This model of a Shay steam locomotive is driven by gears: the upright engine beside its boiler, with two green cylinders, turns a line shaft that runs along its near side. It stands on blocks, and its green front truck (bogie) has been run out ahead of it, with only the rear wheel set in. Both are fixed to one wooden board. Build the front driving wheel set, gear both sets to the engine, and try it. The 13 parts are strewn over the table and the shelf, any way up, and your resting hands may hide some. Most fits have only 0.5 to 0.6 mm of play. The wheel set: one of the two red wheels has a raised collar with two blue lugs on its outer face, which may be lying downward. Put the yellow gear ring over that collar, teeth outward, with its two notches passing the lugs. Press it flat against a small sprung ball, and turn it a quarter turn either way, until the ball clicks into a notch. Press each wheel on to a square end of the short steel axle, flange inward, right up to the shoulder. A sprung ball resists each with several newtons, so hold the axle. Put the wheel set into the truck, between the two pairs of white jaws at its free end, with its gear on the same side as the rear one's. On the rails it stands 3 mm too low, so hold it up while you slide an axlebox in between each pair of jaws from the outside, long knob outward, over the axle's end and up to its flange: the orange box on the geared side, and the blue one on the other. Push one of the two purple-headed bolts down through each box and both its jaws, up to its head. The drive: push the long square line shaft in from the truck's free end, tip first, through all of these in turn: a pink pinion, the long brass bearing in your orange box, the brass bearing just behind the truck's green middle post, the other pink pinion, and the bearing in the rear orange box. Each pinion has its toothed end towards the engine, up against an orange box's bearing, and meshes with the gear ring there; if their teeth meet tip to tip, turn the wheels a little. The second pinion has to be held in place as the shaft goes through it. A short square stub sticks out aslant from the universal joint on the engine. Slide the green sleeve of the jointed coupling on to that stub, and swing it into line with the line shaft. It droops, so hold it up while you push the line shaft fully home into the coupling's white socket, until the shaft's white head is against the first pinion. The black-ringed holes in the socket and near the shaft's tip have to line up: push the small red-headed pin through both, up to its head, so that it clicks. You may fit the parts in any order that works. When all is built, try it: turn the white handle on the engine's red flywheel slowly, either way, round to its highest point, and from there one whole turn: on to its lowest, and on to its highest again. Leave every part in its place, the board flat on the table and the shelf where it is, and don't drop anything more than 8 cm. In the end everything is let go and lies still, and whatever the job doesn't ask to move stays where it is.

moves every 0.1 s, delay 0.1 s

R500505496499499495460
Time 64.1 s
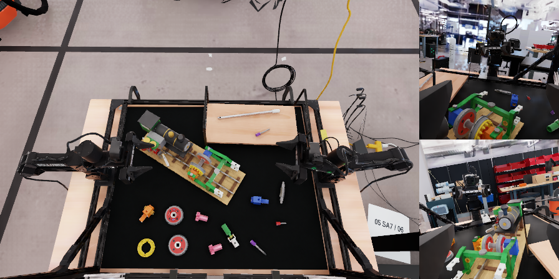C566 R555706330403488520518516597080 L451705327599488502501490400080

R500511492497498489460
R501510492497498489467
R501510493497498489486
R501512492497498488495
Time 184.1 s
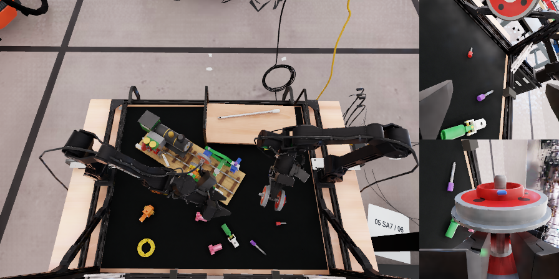C566 R551714291474546415489411455016 L514721287590537477512428431079

L488504495500498505500
L487505494501499506500
L487504495501499506500
L487503495500499506500
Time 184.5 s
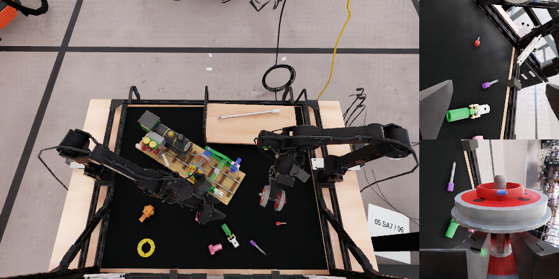C566 R551714291474546415489411455016 L509723285587546479520431430079

L487504494500498506500
L490504496500498505500
L490504495500499505500
L489503495500499505500
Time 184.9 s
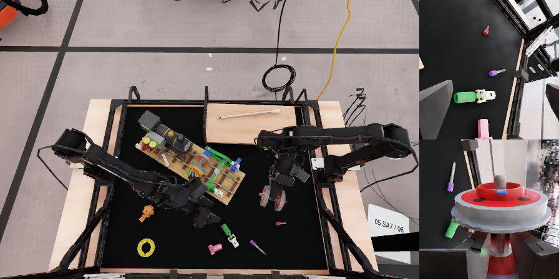C566 R551714291474546415489411455016 L504725283583552481526433431079

L487504493501499506500
L487503494500499506500
L487503494500499506500
L487504494500498506500
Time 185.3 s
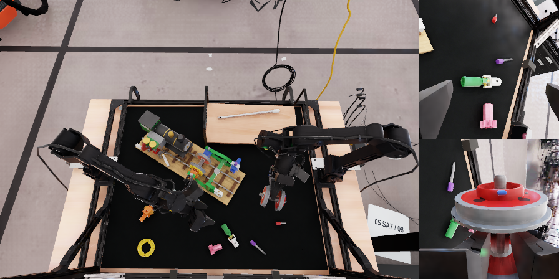C566 R551714291474546415489411455016 L499727281579558483532436431079

L489503495501499505500
L489503496500499505500
L489503496500499505500
L487504493500499506500
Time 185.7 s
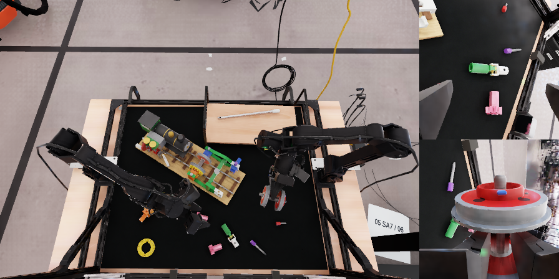C566 R551714291474546415489411455016 L494729279574565485539439431079

L487503494501498506500
L487504494501498506500
L487504494500499506500
L489503495500499505500
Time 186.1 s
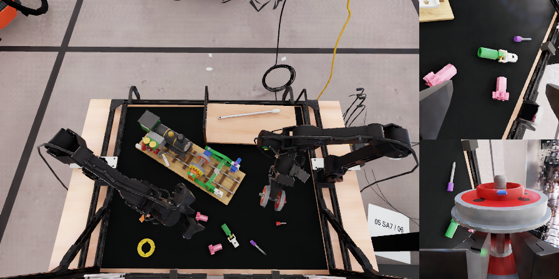C566 R551714291474546415489411455016 L489730277570571487545443431079

L489503495500499505500
L488503494500499505500
L487504494500499505500
L487504494500499506500
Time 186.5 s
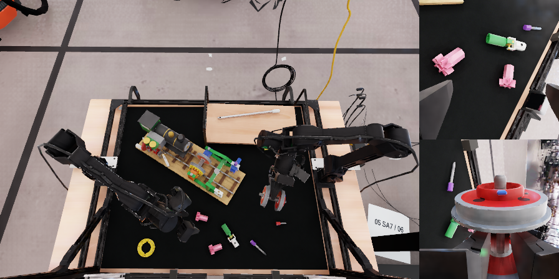C566 R551714291474546415489411455016 L483732274564576488550448431079

L487504495501498506500
L487504495501498506500
L489504495500499505500
L489503495500499505500
